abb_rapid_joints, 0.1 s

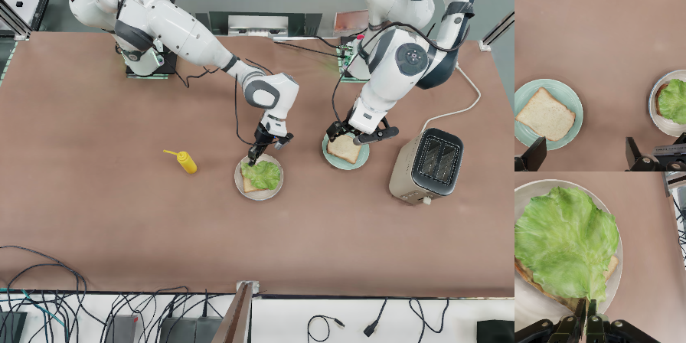R joints 40 54 26 -76 -70 106 37, 524 2 80, 58 -38 -72, 58 -42 69, 5. L joints -42 -3 20 -123 -5 124 -36, 499 305 273, 3 -9 -100, 30 -95 9, 81. Camera 873 28 1045, -31 0 -95, -1 100 0
T_ROB_R: MoveAbsJ [40.4,53.7,25.6,-76.2,-70.4,106.0,37.3], vmax, fine, tool0;
T_ROB_R: g_MoveTo 4.7;
T_ROB_L: MoveAbsJ [-42.2,-2.7,20.0,-122.8,-5.4,123.6,-36.1], vmax, fine, tool0;
T_ROB_L: g_MoveTo 81.4;

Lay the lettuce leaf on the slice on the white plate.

T_ROB_R: MoveAbsJ [40.1,54.6,26.2,-74.9,-68.7,104.9,35.9], vmax, fine, tool0;
T_ROB_R: g_MoveTo 0.3;
T_ROB_L: g_MoveTo 81.6;
